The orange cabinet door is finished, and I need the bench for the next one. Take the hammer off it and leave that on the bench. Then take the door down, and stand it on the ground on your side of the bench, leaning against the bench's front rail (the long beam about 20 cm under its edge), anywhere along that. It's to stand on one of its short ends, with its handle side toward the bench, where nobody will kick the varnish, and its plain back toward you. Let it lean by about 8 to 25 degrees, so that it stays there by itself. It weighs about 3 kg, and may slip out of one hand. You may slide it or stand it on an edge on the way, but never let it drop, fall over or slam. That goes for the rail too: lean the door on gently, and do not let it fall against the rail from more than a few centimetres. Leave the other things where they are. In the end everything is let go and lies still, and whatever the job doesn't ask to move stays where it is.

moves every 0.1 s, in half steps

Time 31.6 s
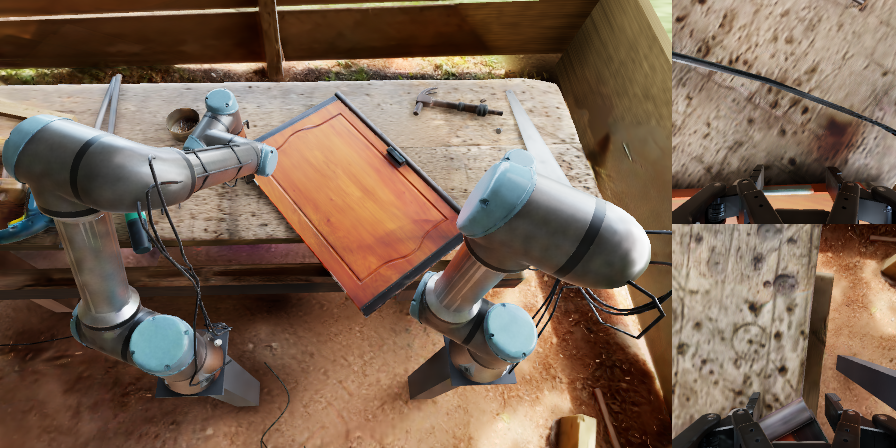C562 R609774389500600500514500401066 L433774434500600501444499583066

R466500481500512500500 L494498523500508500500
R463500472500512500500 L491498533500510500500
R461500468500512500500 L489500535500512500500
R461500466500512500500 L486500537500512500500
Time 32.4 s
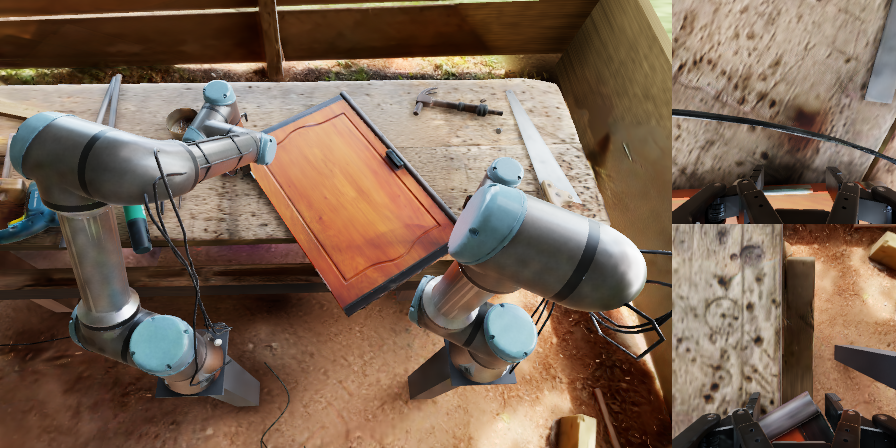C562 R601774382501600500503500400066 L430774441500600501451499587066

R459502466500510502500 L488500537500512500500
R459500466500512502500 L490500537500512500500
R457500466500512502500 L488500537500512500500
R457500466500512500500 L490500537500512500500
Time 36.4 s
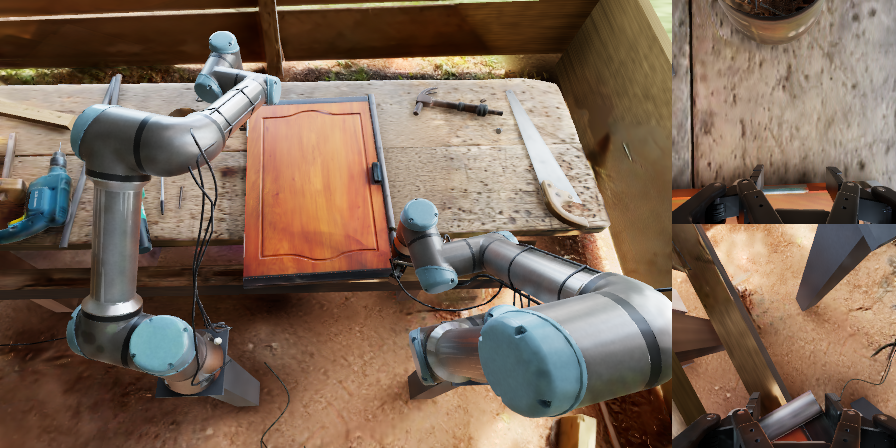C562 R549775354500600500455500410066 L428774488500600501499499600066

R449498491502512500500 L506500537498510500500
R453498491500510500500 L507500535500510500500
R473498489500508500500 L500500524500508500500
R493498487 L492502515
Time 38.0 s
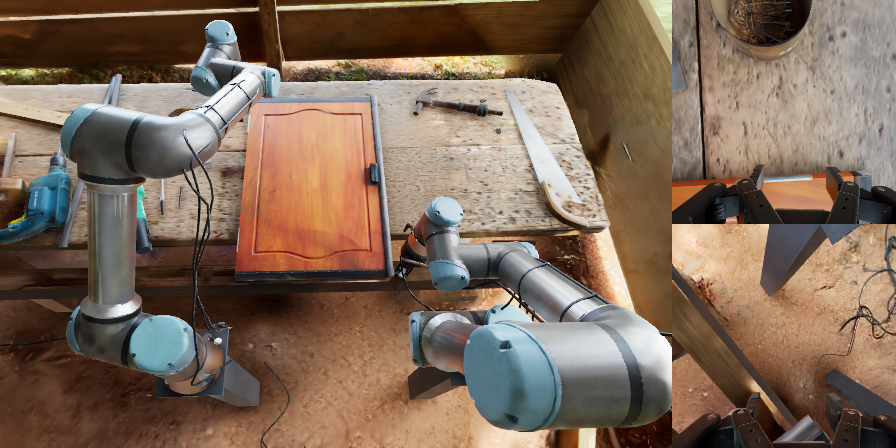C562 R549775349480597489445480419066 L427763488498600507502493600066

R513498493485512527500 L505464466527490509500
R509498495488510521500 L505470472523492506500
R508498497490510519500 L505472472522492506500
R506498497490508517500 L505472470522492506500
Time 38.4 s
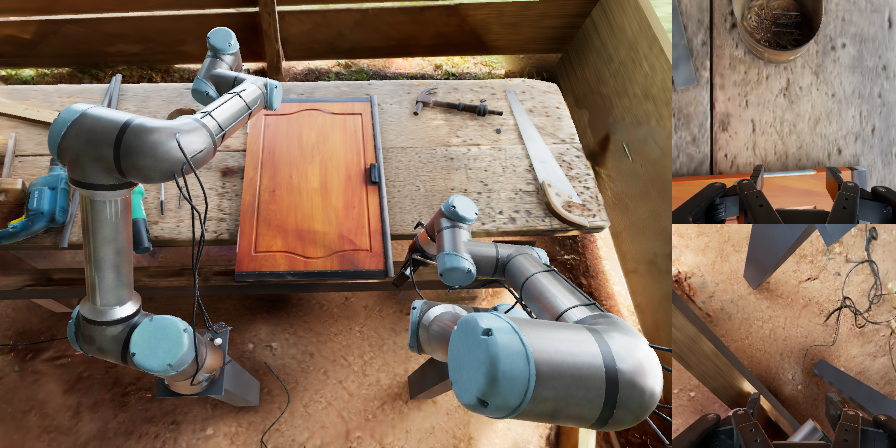C562 R550774348470594485444470423066 L428759484494598517499483599066

R506498499488508519500 L507470467522492506500
R506498499488508519500 L508468465522492506500
R506498499488510519500 L508468463523492506500
R506498501490508517500 L507472467520492506500
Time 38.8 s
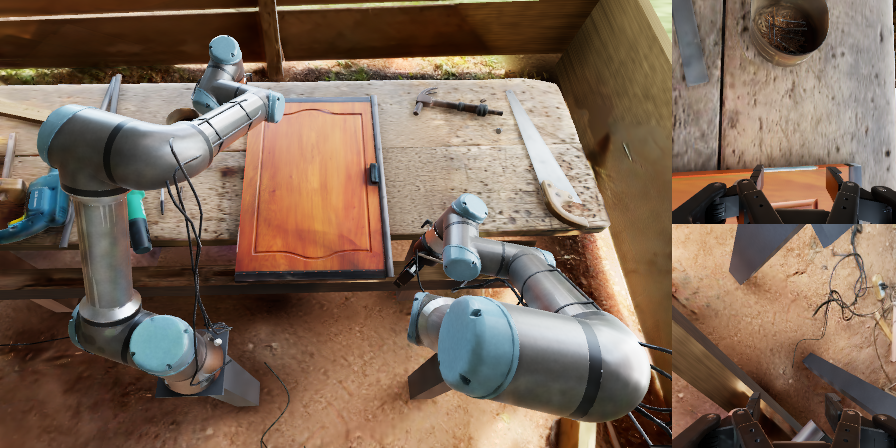C562 R551774348463591482444462427066 L429756480491596526497474597066

R506498501490508515500 L507472467520492506500
R506498503490508515500 L508472465518494504500
R504498502490508515500 L508470463518494504500
R504498502490508515500 L508470463518494504500
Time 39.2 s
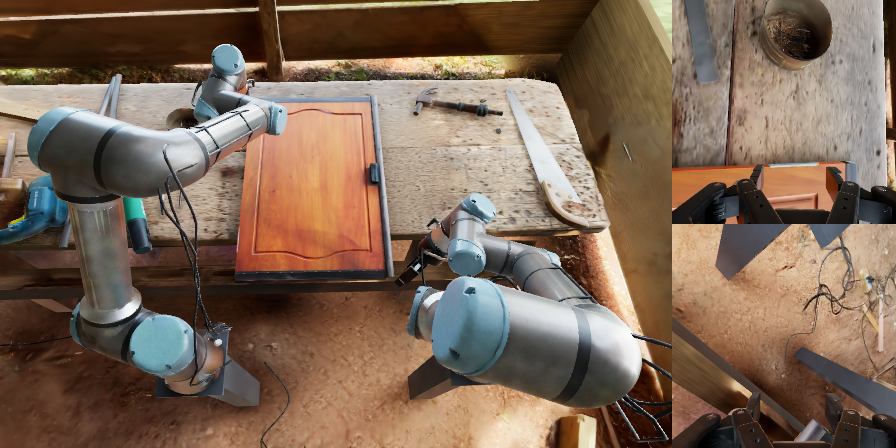C562 R551774348456588479444456430066 L430753476488594533495467594066

R504498502490508515500 L508470461518494506500
R504498502490508515500 L508470461518494506500
R504496502490506515500 L508470461518494506500
R504498502493506511500 L507474467514494503500
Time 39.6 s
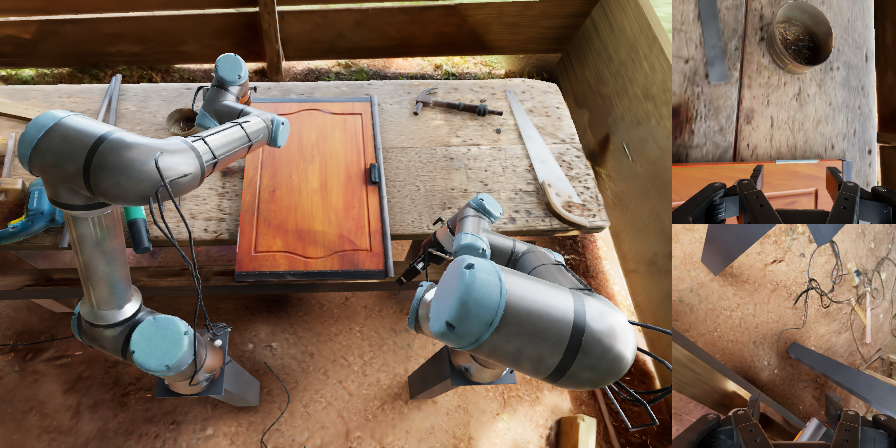C562 R552774348450584477445449434066 L431749472485591539494460591066

R502498502493506511500 L507474467514494503500
R502498504493506511500 L508474465512494503500
R502498504493506511500 L508472463514494503500
R502498504493506513500 L508472461514496503500
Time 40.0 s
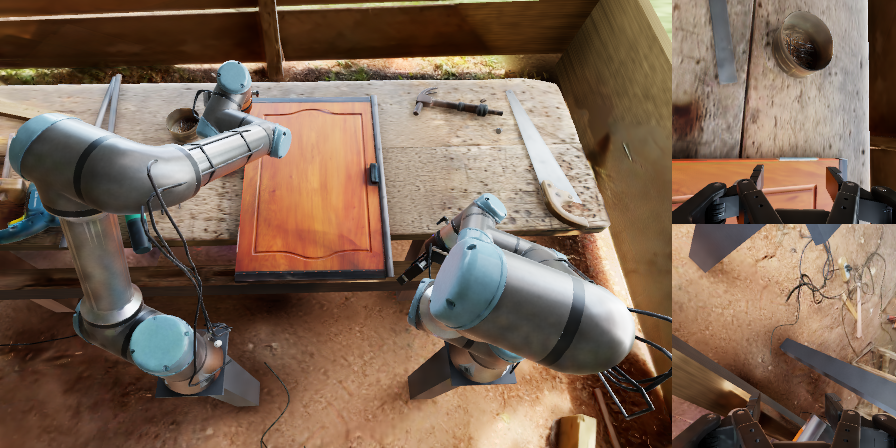C562 R552774349446581476446445437066 L432746468483589543492455589066

R502498504493506513500 L508470461514496503500
R502498504491506513500 L508470461514496503500
R502498504491508513500 L510470461514494503500
R502496504491508513500 L510470459514494503500
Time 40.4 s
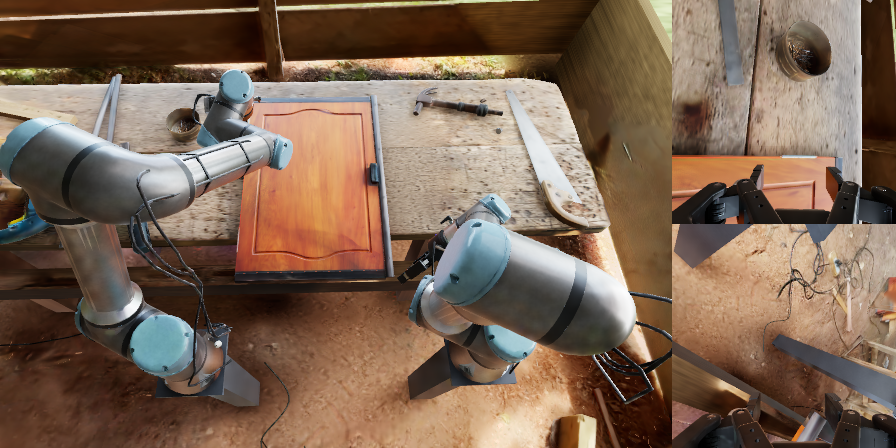C562 R552774349441577475447440440066 L433743463481586548492450586066

R502498504493506509500 L507476467512496503500
R502498504493506509500 L507476467510496503500
R502498504493506509500 L507476467510496503500
R502498504493506511500 L508476465510496503500
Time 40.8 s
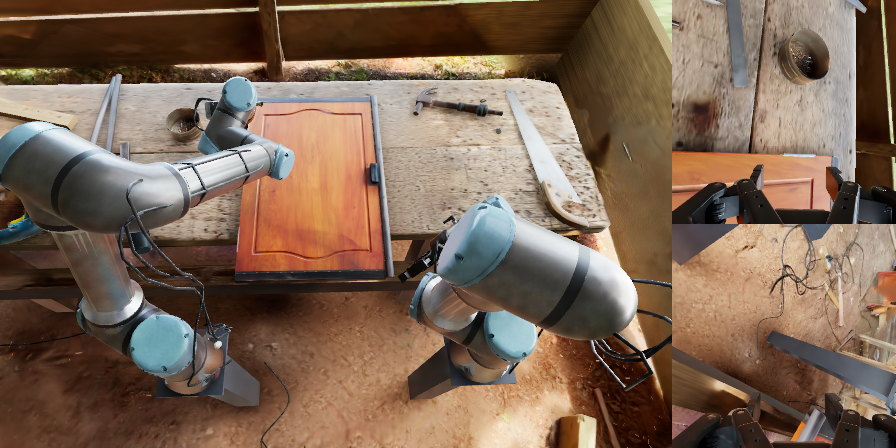C562 R552774349437573474448436444066 L434740459479583551491446584066

R502498504493506513500 L508474461510496503500
R502498504493506513500 L508472461512496503500
R499498506493506513500 L508472459512496503500
R499498506493506513500 L508472459512496503500
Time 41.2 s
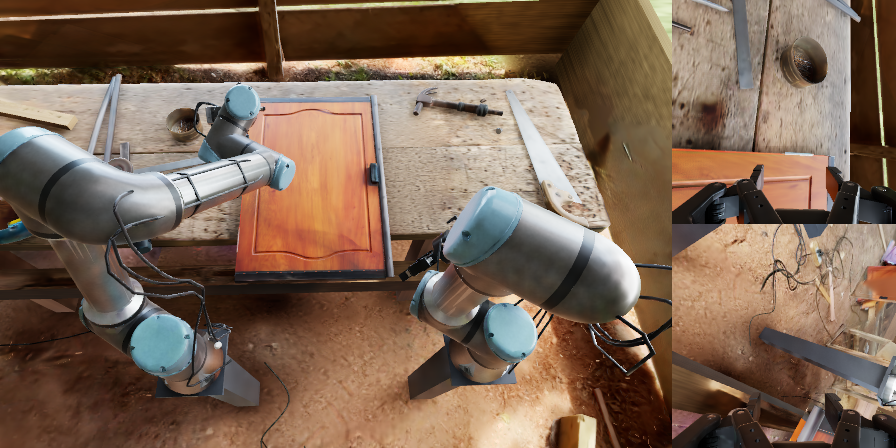C562 R553773350433569473450431447066 L435737455477581555491442581066

R499498506493508513500 L508472459512496503500
R502498504493506509500 L507476467510496503500
R502498504493506509500 L507476467508496503500
R502498504493506509500 L507476467508496503500
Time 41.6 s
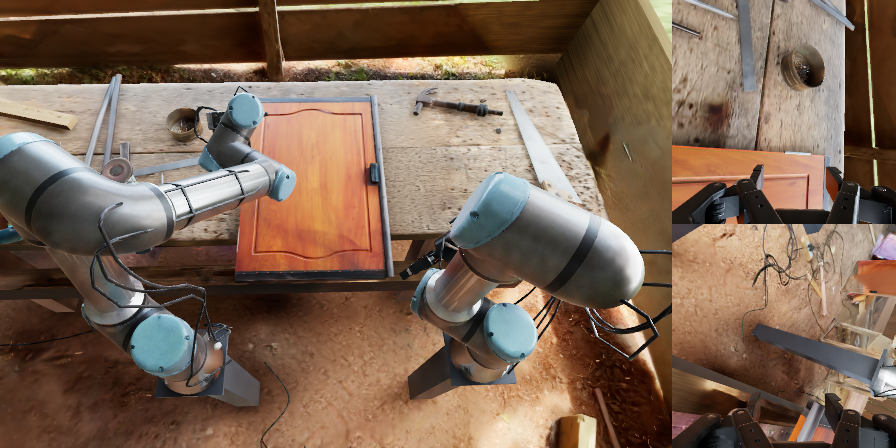C562 R553773350429565473452427451066 L437734450475578558490439578066

R499498506493506511500 L508476465508496503500
R499498506493506511500 L508474461510496503500
R499498506491508513500 L508474459510496503500
R499496506491508513500 L508474459510496503500
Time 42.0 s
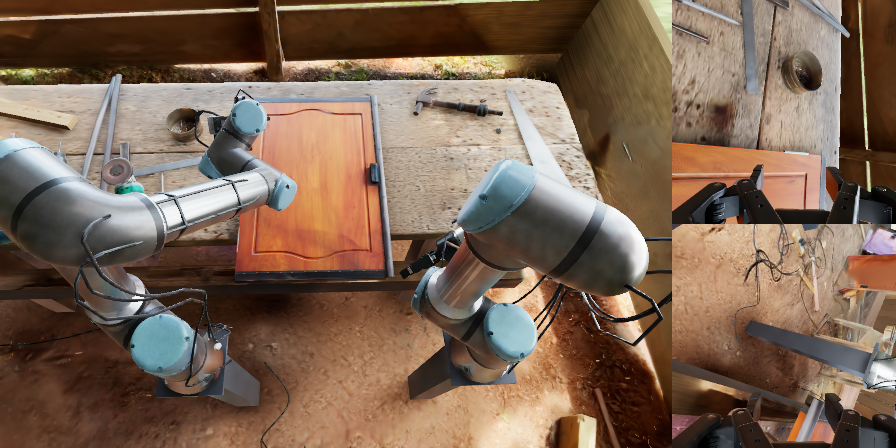C562 R553773351425561473455424454066 L438731446474575560490436576066

R499496506491508513500 L508472459510496503500
R499496506491508513500 L508472459510496503500
R499498506493506509500 L507478467508498501500
R499498506493506509500 L507478467508498501500
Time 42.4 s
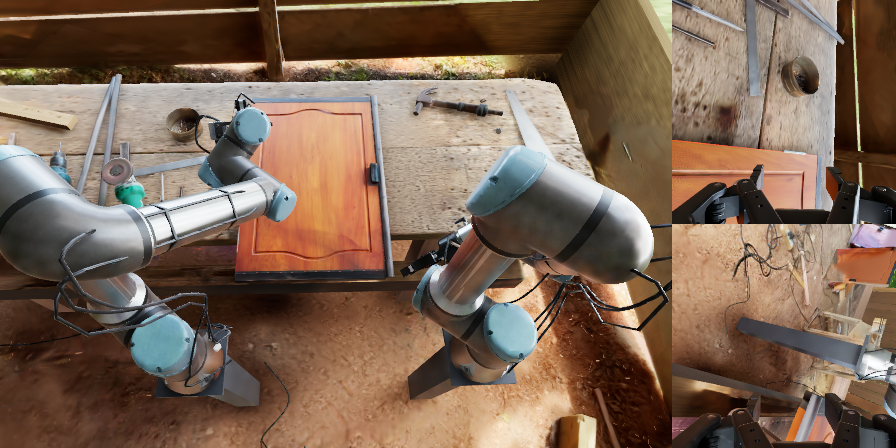C562 R553773351421556473457420459066 L439728441472573563489433573066

R499498506493506509500 L507478467508498501500
R499498506493506511500 L508476463508498503500
R499498506493506511500 L508476461508496503500
R499498506493506513500 L508474459508496503500
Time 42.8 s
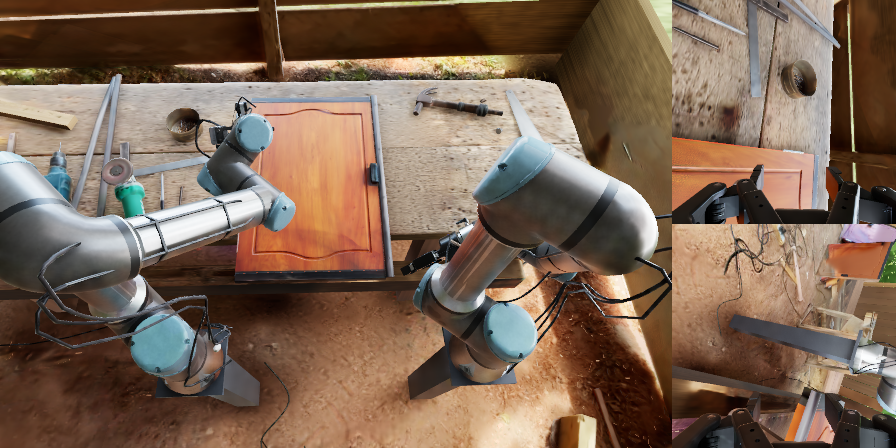C562 R552773352418551474460417462066 L440725437471571565489431571066

R499498506493508513500 L508474459508496503500
R499498506493508513500 L508474459508496503500
R499498506493508513500 L508474459508498503500
R499498506493506509500 L505478466508498501500
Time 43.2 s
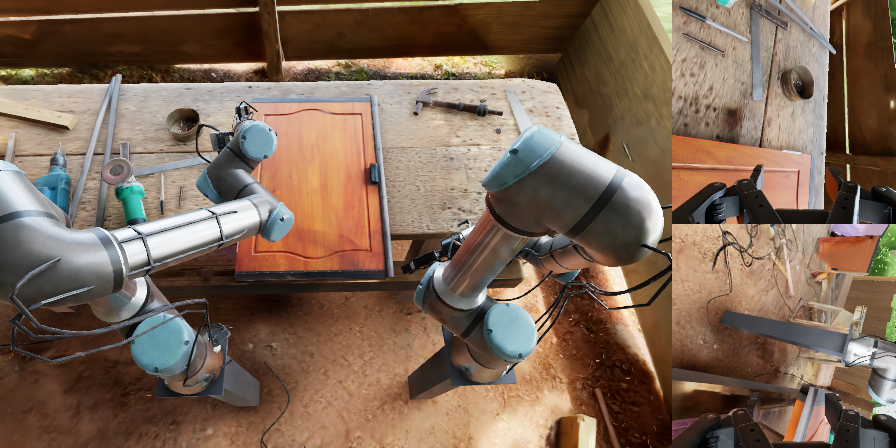C562 R552772353415546475463413466066 L441722433469568566489428569066

R499498506493506509500 L505478466508498501500
R499498506493506509500 L505478466508498501500
R499498506493506511500 L508476463508498503500
R497498506493506511500 L508476461508498503500
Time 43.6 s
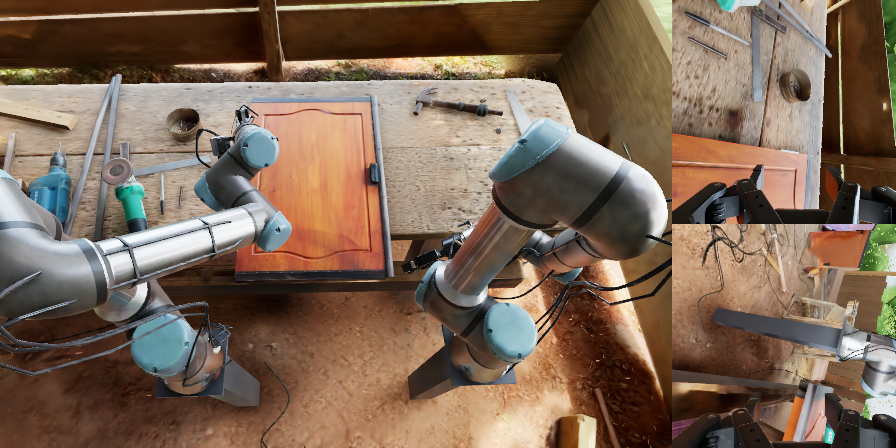C562 R552772353413542475466411469066 L442719429468566568489426566066

R497498508491508513500 L508474459508496503500
R497498508491508513500 L508474459508496503500
R499498508491508513500 L508474459508496503500
R499498508491508513500 L508474459508498503500
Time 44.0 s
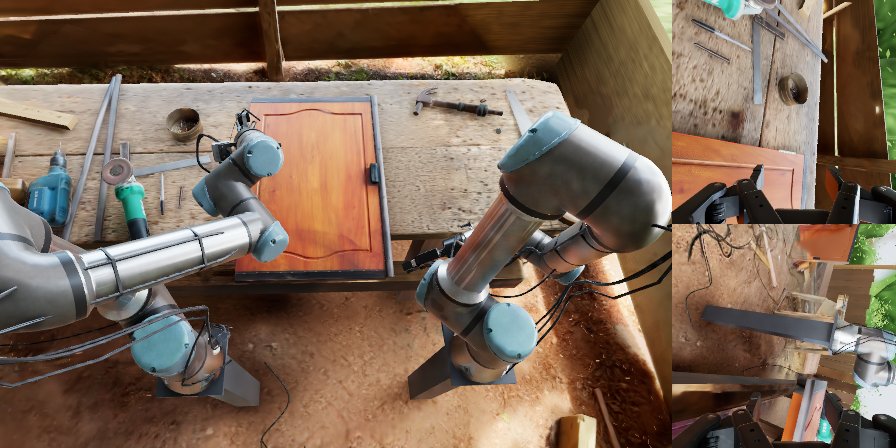C562 R552772354410536477470408474066 L444716424467563570489424564066

R499498506493506509500 L507480467
R499498506493506509500 L507478467
R497498506493506509500 L507478467504498500500
R497498506493506511500 L508476463504498500500
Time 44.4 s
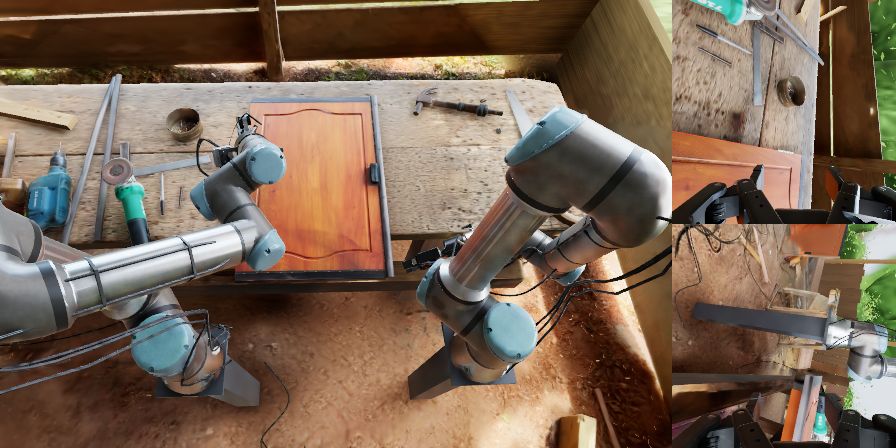C562 R552772355408532478473406477066 L445714420466562571490422562066

R497498506493508511500 L508476461506498501500
R497498506493508511500 L508474461506498501500
R497498506493508511500 L508474459506498501500
R499498506493508513500 L508474459506498503500
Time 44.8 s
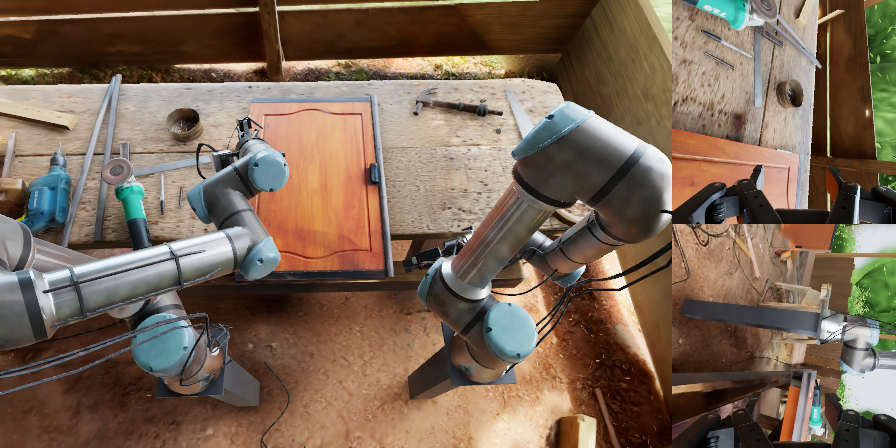C562 R551772355406527480477405481066 L446710415465560572489421560066

R499498506491508513500 L508474459506498503500
R499498506493506511500 L505480466
R499498506493506509500 L507478469
R497498506493506509500 L507476467504498500500
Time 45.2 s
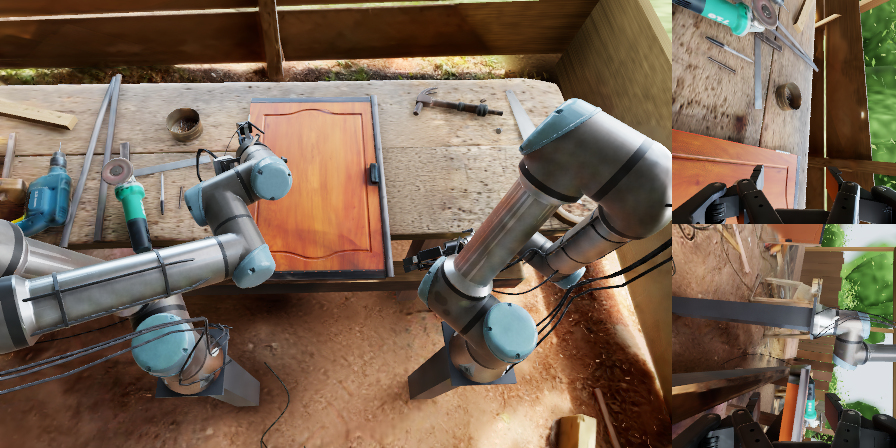C562 R551772356404521482481403485066 L447708410464558573490420559066

R497498506493508511500 L508476465
R497498506493508511500 L508474463
R497498506493508511500 L510472461504498500500
R497498506491508511500 L510472461
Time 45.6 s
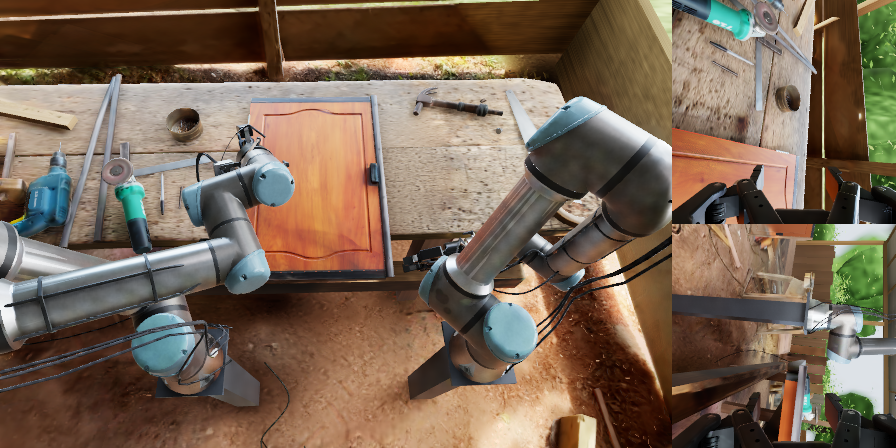C562 R551771356403517484485402488066 L448705406464557573490419558066

R497498506491508513500 L510472459
R497498506491508513500 L510472459504498500500
R499500506493506511500 L507478467
R500500504495506510500 L507478469
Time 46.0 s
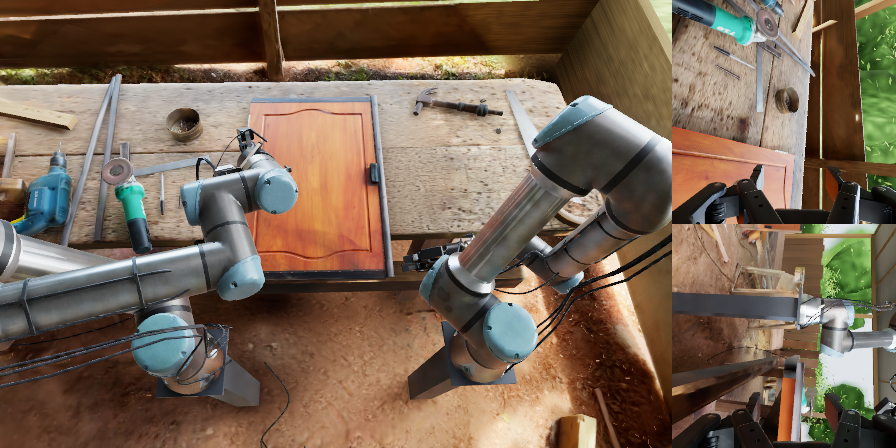C562 R551771357402511487490401492066 L450702401463556574490419557066

R500500504495506508500 L507478467
R500498504495506508500 L508476465
R498498504493506507500 L510474463
R498498504493506509500 L510474461
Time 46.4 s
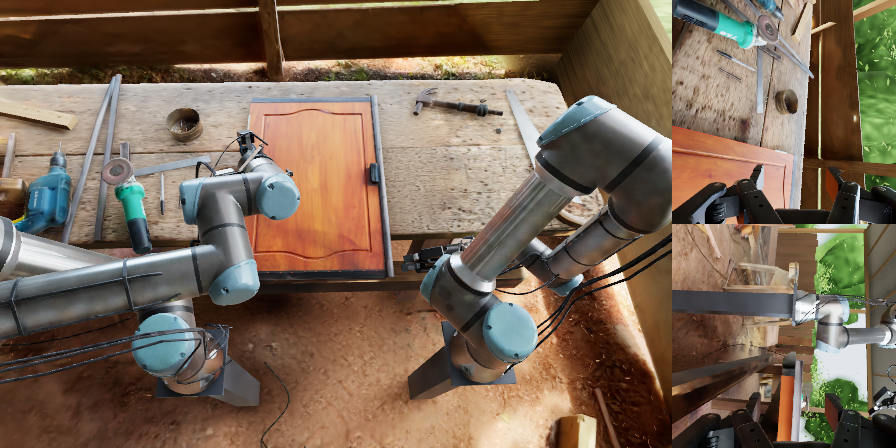C562 R550771357401508489493400495066 L451699397463556574490418557066

R498498504493506509500 L510472459
R498498504495506510500 L510474461502500500500
R500498504495506508500 L508474463
R500500504495504508500 L507478467
